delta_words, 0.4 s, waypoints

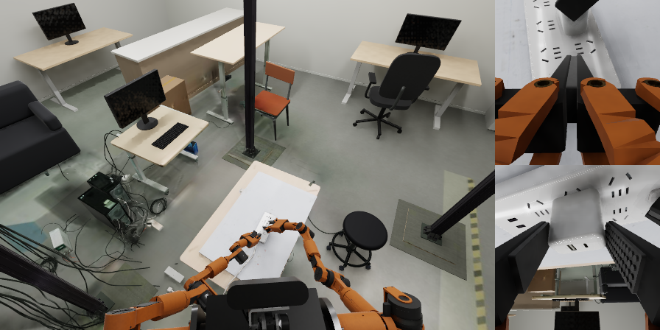R 118 1387 760, -48 76 45, -70 -1 -72, 49. L 66 1406 698, 45 70 55, 78 0 -63, 0. Camera 1457, 0 73 68, 100 1 0

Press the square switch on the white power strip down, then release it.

R right 0 close 43 L right 3 down 2 near 3 tipright 1
